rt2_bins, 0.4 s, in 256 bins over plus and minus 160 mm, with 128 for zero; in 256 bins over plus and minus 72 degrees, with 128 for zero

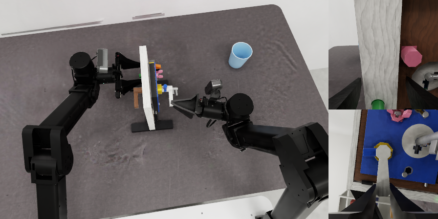R 381 -63 164, 29 96 6, 15 2 -99, 16. L 524 27 124, -6 -100 0, -100 6 -1, 57. Camera 149 -6 747, 35 -4 -94, -14 -99 -1

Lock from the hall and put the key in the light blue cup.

0 128 128 128 128 128 128 255 127 124 128 128 128 128 98
